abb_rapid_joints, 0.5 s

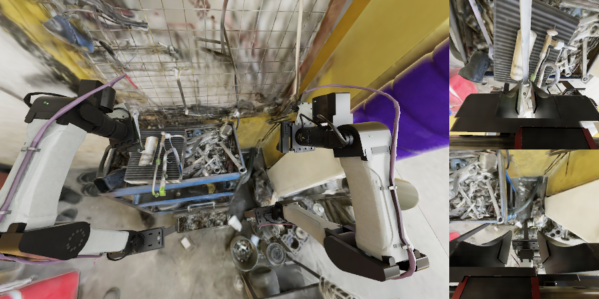R joints 0 69 88 -78 0 2, 231 -311 284, 51 -1 -86, -5 -100 -2, 59. L joints -10 99 105 -80 4 -18, 323 230 232, 26 -12 -96, 11 -98 15, 21. Camera 50 -6 731, 40 -15 -90, -17 -98 8
T_ROB_R: MoveAbsJ [-0.3,69.1,88.0,-78.3,0.2,2.3], vmax, fine, tool0;
T_ROB_R: g_MoveTo 59.2;
T_ROB_L: MoveAbsJ [-10.1,98.7,104.7,-79.9,4.0,-18.3], vmax, fine, tool0;
T_ROB_L: g_MoveTo 21.1;

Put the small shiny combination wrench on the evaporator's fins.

T_ROB_R: g_MoveTo 59.6;
T_ROB_L: MoveAbsJ [-0.9,89.1,93.8,-79.3,9.3,3.1], vmax, fine, tool0;
T_ROB_L: g_MoveTo 10.5;
